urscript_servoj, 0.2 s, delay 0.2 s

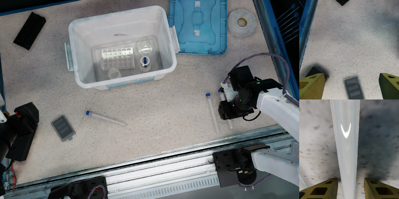R joints 1 86 39 -52 0 0, 170 -304 13, -17 0 -98, 2 -100 0, 26. L joints 13 61 59 -47 4 2, 292 360 228, 65 8 -75, 15 -99 2, 60. Camera 172 13 761, 15 -3 -99, -20 -98 0
servoj([0.0122, 1.5023, 0.6746, -0.9162, 0.0065, -0.0032]) # right
rq_move(182) # right
servoj([0.2216, 1.0631, 1.0296, -0.8217, 0.0691, 0.0392]) # left
rq_move(92) # left

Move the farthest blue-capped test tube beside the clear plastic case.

servoj([0.0194, 1.4429, 0.7398, -1.0418, -0.0038, 0.0029]) # right
rq_move(181) # right
servoj([-0.0546, 1.1068, 1.0103, -0.9375, -0.1487, -0.3851]) # left
rq_move(93) # left
